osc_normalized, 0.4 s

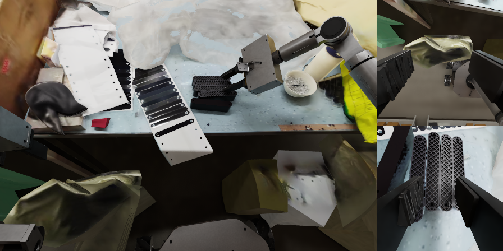R 571 -67 57, 18 59 -79, 98 -5 18, 41. L 350 454 152, 3 -1 -100, 4 -100 1, 72. Camera 189 152 555, 43 -12 -90, -14 -99 7

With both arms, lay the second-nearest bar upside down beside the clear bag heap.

[-0.012, -0.269, 0.007, 0.005, -0.003, 0.002, -0.11, 0.000, 0.000, 0.000, 0.000, 0.000, 0.000, -1.00]
